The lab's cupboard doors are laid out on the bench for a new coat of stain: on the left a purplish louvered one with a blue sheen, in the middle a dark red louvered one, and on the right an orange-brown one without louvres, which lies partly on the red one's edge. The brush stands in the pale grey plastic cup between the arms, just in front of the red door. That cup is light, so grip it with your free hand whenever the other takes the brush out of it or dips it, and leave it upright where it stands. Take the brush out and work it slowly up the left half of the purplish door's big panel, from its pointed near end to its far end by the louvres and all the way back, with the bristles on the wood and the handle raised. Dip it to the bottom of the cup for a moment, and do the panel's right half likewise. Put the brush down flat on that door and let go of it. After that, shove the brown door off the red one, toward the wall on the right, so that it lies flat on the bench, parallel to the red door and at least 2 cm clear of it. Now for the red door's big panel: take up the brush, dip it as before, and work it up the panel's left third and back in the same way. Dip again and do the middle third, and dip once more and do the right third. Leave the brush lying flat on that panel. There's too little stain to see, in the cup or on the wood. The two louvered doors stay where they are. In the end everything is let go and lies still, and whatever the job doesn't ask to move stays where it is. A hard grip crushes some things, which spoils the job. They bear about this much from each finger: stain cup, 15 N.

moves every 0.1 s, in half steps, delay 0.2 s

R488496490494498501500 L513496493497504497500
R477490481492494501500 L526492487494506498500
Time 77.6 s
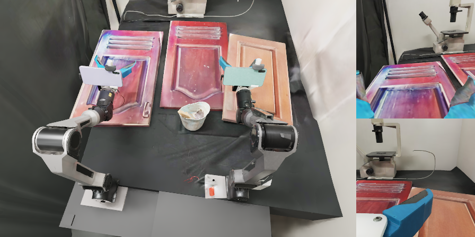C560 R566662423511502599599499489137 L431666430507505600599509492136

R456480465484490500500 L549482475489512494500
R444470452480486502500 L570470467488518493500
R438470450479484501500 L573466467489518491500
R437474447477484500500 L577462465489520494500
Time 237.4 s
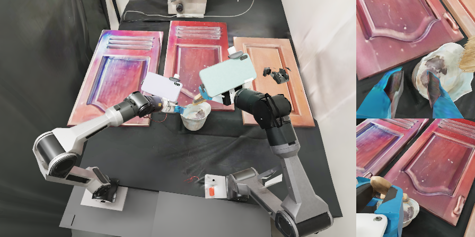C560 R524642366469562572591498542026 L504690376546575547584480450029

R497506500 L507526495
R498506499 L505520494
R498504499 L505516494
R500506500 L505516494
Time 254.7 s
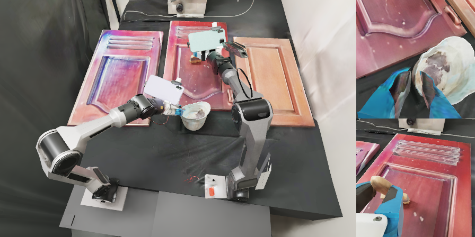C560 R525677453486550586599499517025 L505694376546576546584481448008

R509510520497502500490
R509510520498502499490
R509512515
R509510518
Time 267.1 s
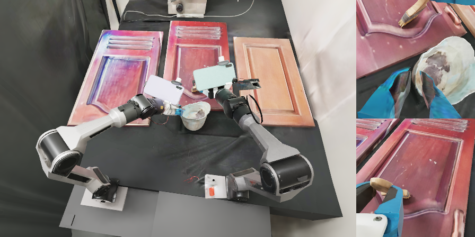C560 R527678400481555581597499524025 L505694376546576546584481448008

R500520462493498499490
R500520462493498499490
R500520462493498499490
R501520467493498497490
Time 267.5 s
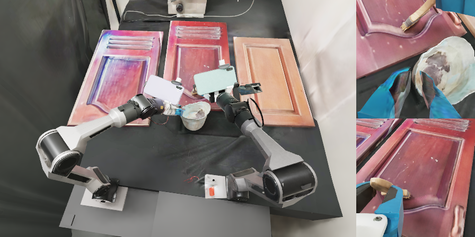C560 R526678396479555581597499525025 L505694376546576546584481448008

R502512476493498497490
R502504481493498497490
R503496484494498498490
R501490486494500498490
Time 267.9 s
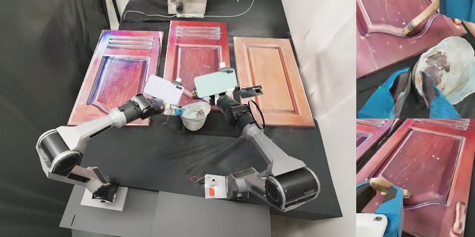C560 R526678394479555581597499526025 L505694376546576546584481448008

R502484488
R502486494
R501488496
R500488497
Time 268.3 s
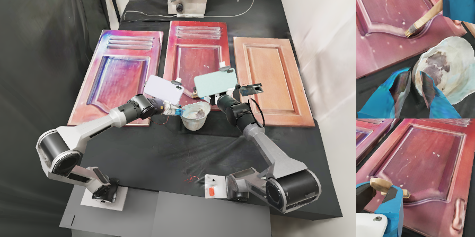C560 R527677392480558579597499526025 L505694376546576546584481448008

R500488497
R501488498
R501488498
R500490500
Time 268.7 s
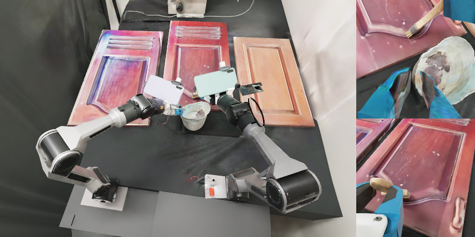C560 R527677392480558579597499526025 L505694376546576546584481448008

R500492500
hold
hold
hold
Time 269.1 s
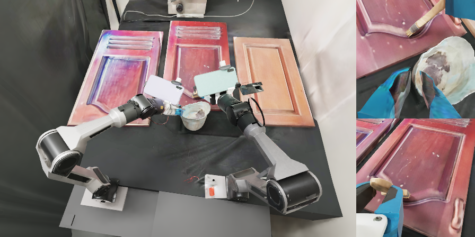C560 R527676392480558579597498526025 L505694376546576546584481448008

hold
R500490500
R501478498
R510448490504502501490
R520422485509504502490
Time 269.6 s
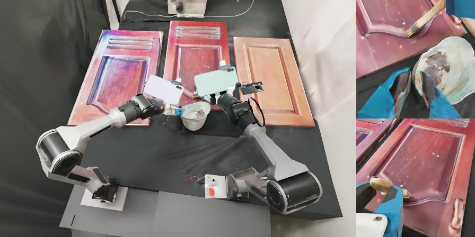C560 R527674392480558579597498526025 L505694376546576546584481448008

R530400473507504503490
R535388464504506501490
R526390449491502498490
R513398436481500498490
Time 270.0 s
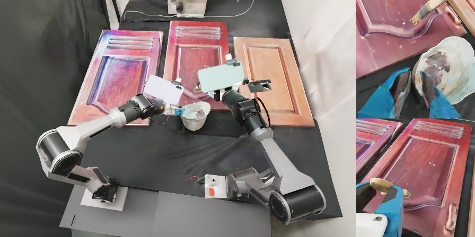C560 R530659388481554582597498524025 L505694376546576546584481448008

R497428428478494495490
R480458422478488495490
R479486440481488495490
R472500439485484496490
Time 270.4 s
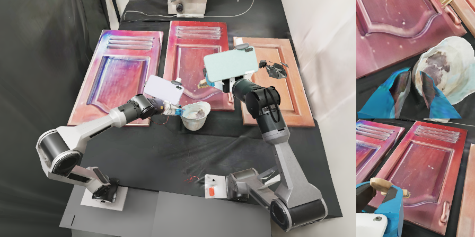C560 R530641377479561576596499528025 L505694376546576546584481448008

R462506436490480497490
R458518438493478497490
R463528444494480498490
R472552465493486497490
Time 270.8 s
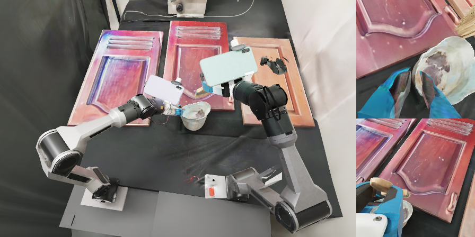C560 R525641368473565571593498536025 L505694376546576546584481448008

R481578482488492496490
R487592497488496496490
R492594507493498497490
R494568508
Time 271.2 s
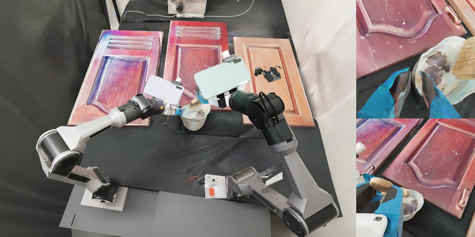C560 R521650363470569566591499542025 L505694376546576546584481448008

R494566508
R491572508498498499490
R492558507
R493564505
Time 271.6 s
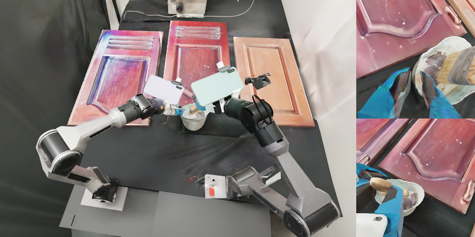C560 R521662364471570565591499542025 L505694376546576546584481448008

R495570506498500499490
R495558506
R498552506
R498548506
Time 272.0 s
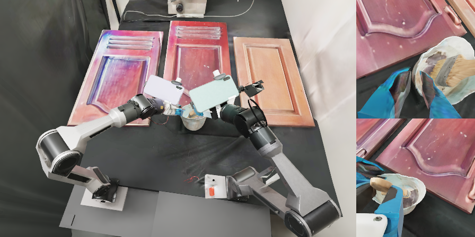C560 R520672364471571564590498543025 L505694376546576546584481448008

R498540506
R497538503497500500490
R497536503
R497532503
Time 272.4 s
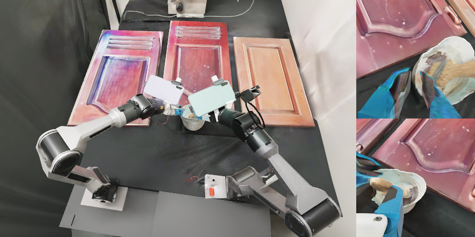C560 R520677365471571564590498543025 L505694376546576546584481448008

R499532502
R499530502
R500526500
R501522498494500498490
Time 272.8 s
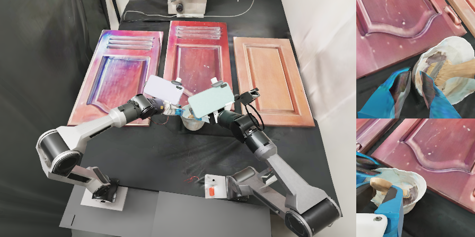C560 R519679365470570565590498543025 L505694376546576546584481448008

R501512498494500498490
R503504497494500498490
R503498497494500498490
R501496498494500498490
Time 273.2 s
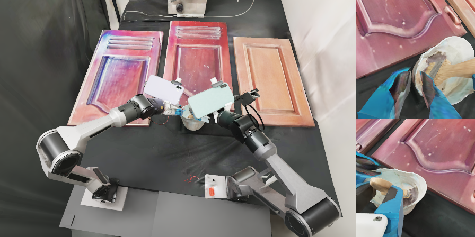C560 R519679365470570565590498543025 L505694376546576546584481448008

hold
R501508498
R501514498
R501516498
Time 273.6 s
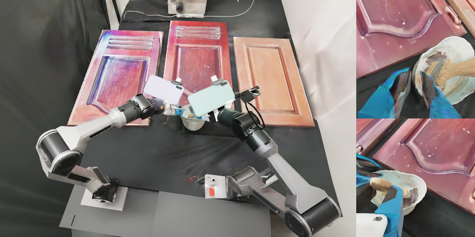C560 R519677365470570565590498543025 L505694376546576546584481448008

R501514498
R501514498
R500512497
R500508497
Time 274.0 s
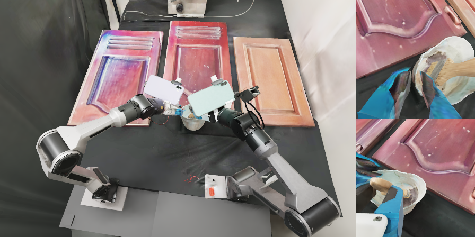C560 R520678365471571564590498543025 L505694376546576546584481448008

R498504499
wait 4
R501490498
R501476498
R503448497502500501490
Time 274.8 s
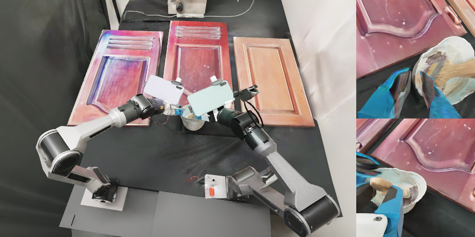C560 R520678365471572563590498543025 L505694376546576546584481448008

R504424498506500502490
R504436498
R504430495506500502490
R505422494506500502490
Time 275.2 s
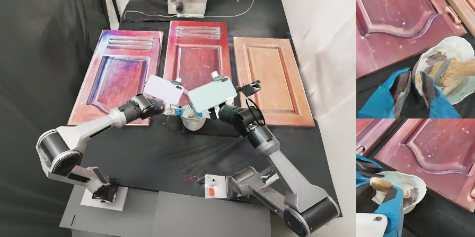C560 R520670365471572563590499543025 L505694376546576546584481448008

R507424495506500502490
R508418493507502503490
R509416492507502503490
R508426491506502502490
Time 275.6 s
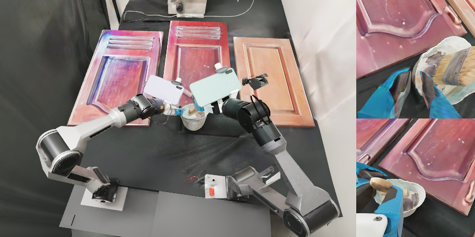C560 R520659364470570565590499543025 L505694376546576546584481448008

R514426501507504503490
R521424512507508503490
R535440539509516502490
R543456558510520503490
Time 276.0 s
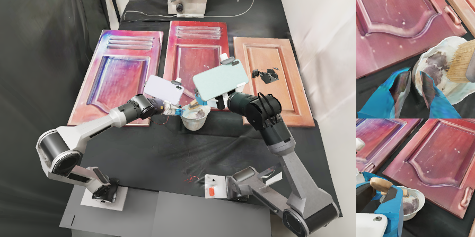C560 R523644364470566569592499540025 L505694376546576546584481448008

R534480548507516501490
R534496553509516502490 L500500500500500500511
R537504563512518502490 L500500500500500500511
R538506561513518503490 L500500500500500500507
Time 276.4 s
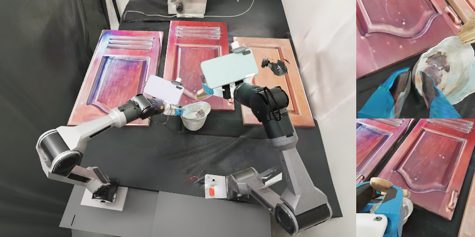C560 R528643371476565572595499532025 L505694376546576546584481448012

R539522560513518503490 L499496502500500500512
R544536556516518503490 L497492500500498500512
R546540555519518502490 L497490500500500500506
R542546550519516502490 L495474503
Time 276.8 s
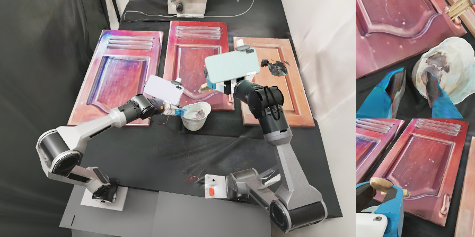C560 R535649381484561578598499521025 L504694375545576546584481448029

R538546546519514502490 L493456505
R534544543519512502490 L494446508
R525548539514508501490 L483438512503498500500
R515556538508506499490 L472434516503494500500
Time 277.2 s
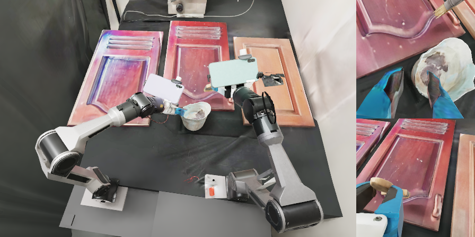C560 R541660387489556582599499514025 L504689376546576546583481448029

R507544529506504499490 L473446514
R504542524503502500490 L456460523500490500500
R503538518501500498490 L439470531500484500500
R500534516 L434476531500484500500
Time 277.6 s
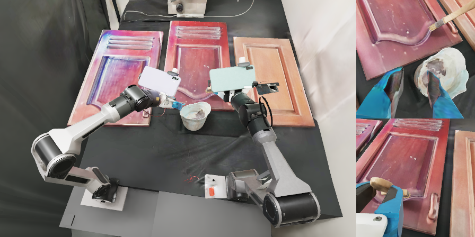C560 R542669391491556582599499512025 L500682378544576548585481451029

R501524511 L435478532500482500500
R501510508 L441482532502484501500
R502500507 L447484527502486501500
R502498507 L456486523501488498500
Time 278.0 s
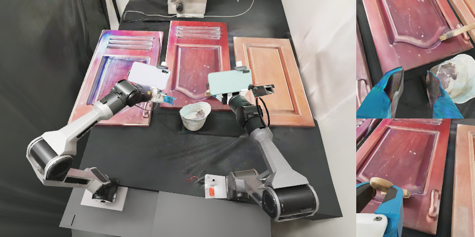C560 R542675392491557582599499512025 L489680383539576552590481460029

R501498506 L462486521501490498500
R501498506 L472488516501492498500
R502498504 L476492511502494501500
R502496504503502500490 L480492509
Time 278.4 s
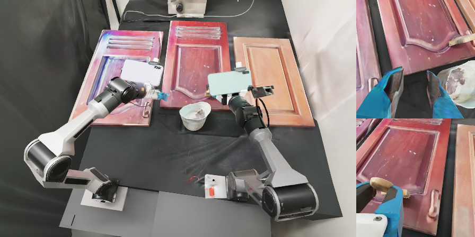C560 R542675392491557582599499512025 L483679387536576554592481466029

R502496504 L480492509500494500500
R501496506 L478492511
R499494504 L478490511500494500500
R499494504 L482490509
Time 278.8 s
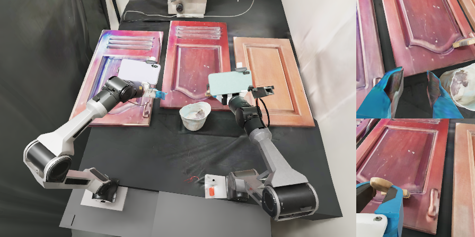C560 R542676392492557582599499511025 L481679388535576555593481468029

R500496503 L489490507
L493490505
L496490502
L497490500
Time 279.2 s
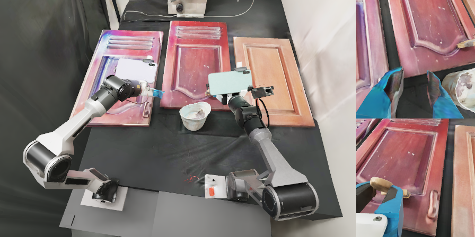C560 R542675393492556583599499511025 L479679389533576555593481470029

L499490502
L499492502
L499494502
hold
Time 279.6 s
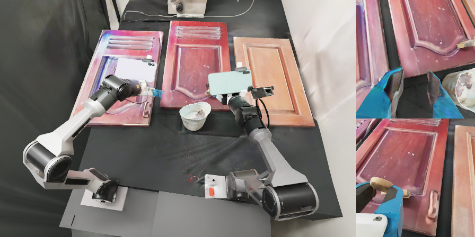C560 R542675393492556583599499511025 L479678389533576556593481470029

hold
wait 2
R500508500
R500516500
R499522502
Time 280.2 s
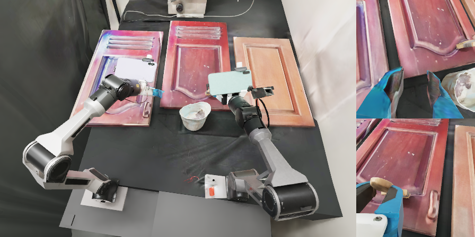C560 R542675393492556583599499511025 L479677389534576556593481469029

R499524502
R499522502
R499516507
R500514513496500499490
